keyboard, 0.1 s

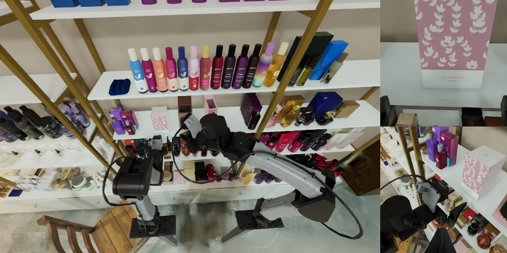R -40 482 376, -74 43 51, 56 0 83, 0. L -192 696 519, -9 5 99, 100 0 9, 97. Camera 735, -1 75 66, 100 2 0

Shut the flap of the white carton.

-
